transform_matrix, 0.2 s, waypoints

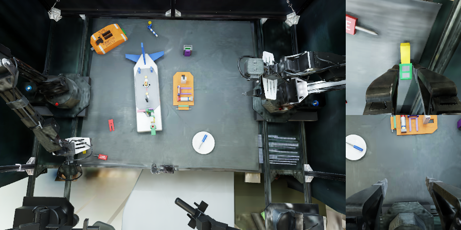R -4 -264 254, 0 49 -87, 100 -1 0, 59. L -220 387 18, 2 0 -100, -21 98 0, 19. Camera -248 -16 963, 18 0 -98, 3 -100 0
right matrix: 0.007 1.000 0.001 -0.004 0.874 -0.006 0.486 -0.264 0.486 -0.002 -0.874 0.254; gripper: 0.059
left matrix: -0.977 -0.213 0.016 -0.220 -0.213 0.977 0.000 0.387 -0.015 -0.003 -1.000 0.018; gripper: 0.019

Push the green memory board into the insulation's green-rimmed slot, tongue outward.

right matrix: 0.017 1.000 -0.002 -0.004 0.877 -0.014 0.480 -0.264 0.480 -0.010 -0.877 0.254
left matrix: -0.825 -0.565 0.003 -0.225 -0.565 0.825 -0.003 0.335 -0.001 -0.005 -1.000 0.057; gripper: 0.000
